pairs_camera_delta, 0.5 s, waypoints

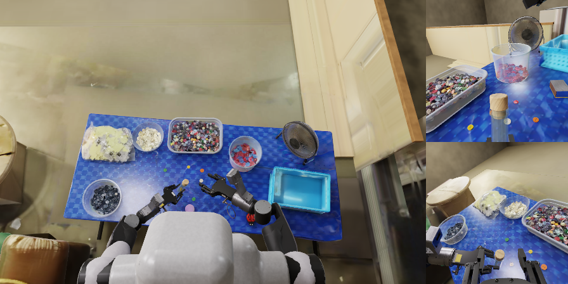R -25 154 1162, -79 -36 49, 61 -56 57, 50. L -150 214 1343, 70 -47 53, 63 75 -17, 25. Camera 1419, 1 -34 -94

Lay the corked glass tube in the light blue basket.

R: position x=+0 y=+0 z=+0 rotation rx=-0.1 ry=+0.0 rz=+0.1 grip=-1 | L: position x=+74 y=-23 z=-72 rotation rx=-21.9 ry=+28.4 rz=-11.6 grip=-25
